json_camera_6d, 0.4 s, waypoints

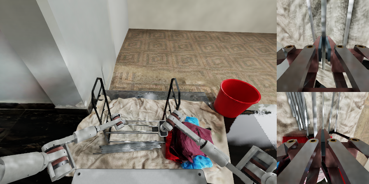R 141 263 902, 2 34 94, -3 -94 34, 0. L -158 262 1090, -5 37 93, -7 93 -37, 8. Base. Camera 1031, 0 -71 -71
{"right": {"position": [0.141, 0.263, 0.902], "rotation": [-0.999, 0.031, 0.012, -0.026, -0.941, 0.336], "gripper": 0.000}, "left": {"position": [-0.158, 0.262, 1.090], "rotation": [0.996, 0.082, 0.018, -0.070, 0.926, -0.371], "gripper": 0.008}, "base": [0.000, 0.000, 0.000]}

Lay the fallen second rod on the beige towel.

{"right": {"position": [0.141, 0.263, 0.902], "rotation": [-0.999, 0.031, 0.012, -0.025, -0.941, 0.336], "gripper": 0.000}, "left": {"position": [-0.157, 0.263, 1.101], "rotation": [0.996, 0.087, 0.018, -0.075, 0.935, -0.346], "gripper": 0.000}, "base": [0.000, 0.000, 0.001]}
